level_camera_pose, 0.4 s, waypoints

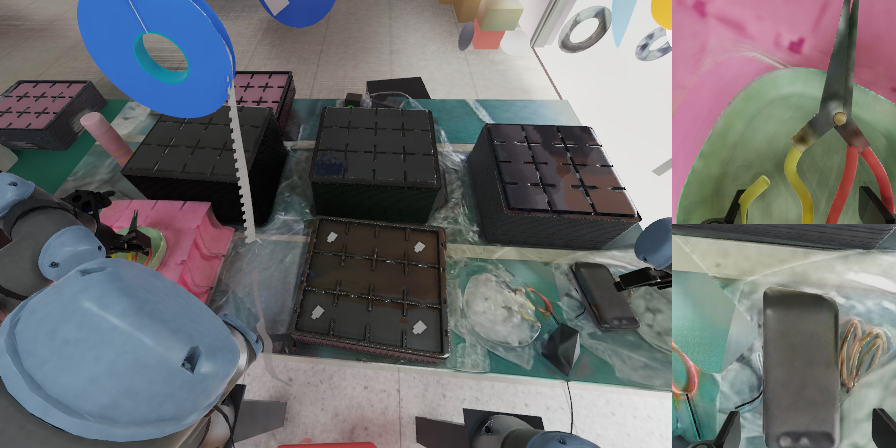R 647 631 220, 0 100 8, 100 0 3, 87. L -532 609 305, -6 99 15, 94 0 34, 76. Camera 750, -4 84 54, 100 4 0
R662658305500600508600500503087 L367652326494599515594500534076

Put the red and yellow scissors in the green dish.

R662658305500600508600500503088 L367653326494599515594500534051
